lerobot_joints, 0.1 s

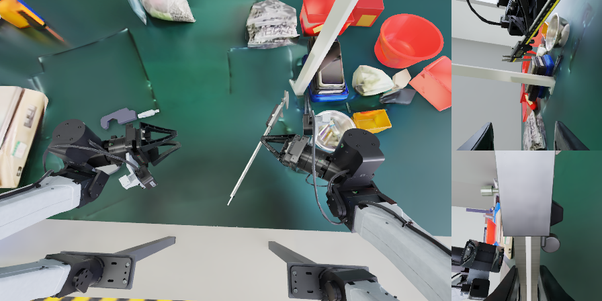R joints 9 82 30 30 -50 60, 327 -132 161, 48 84 -25, 7 -32 -95, 16. L joints -12 94 31 54 63 86, 314 91 179, 26 -96 -7, -20 1 -98, 45. Camera 147 -50 624, 31 3 -95, 4 -100 -2
{"right_j1.pos": 8.6, "right_j2.pos": 82.0, "right_j3.pos": 29.6, "right_j4.pos": 29.9, "right_j5.pos": -49.6, "right_j6.pos": 59.8, "right_grip.pos": 16, "left_j1.pos": -11.6, "left_j2.pos": 93.8, "left_j3.pos": 31.4, "left_j4.pos": 53.9, "left_j5.pos": 63.0, "left_j6.pos": 86.3, "left_grip.pos": 46}

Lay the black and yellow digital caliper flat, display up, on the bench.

{"right_j1.pos": 13.5, "right_j2.pos": 93.2, "right_j3.pos": 34.8, "right_j4.pos": 41.6, "right_j5.pos": -57.4, "right_j6.pos": 71.3, "right_grip.pos": 0, "left_j1.pos": -14.3, "left_j2.pos": 98.4, "left_j3.pos": 36.3, "left_j4.pos": 57.1, "left_j5.pos": 67.3, "left_j6.pos": 88.7, "left_grip.pos": 45}
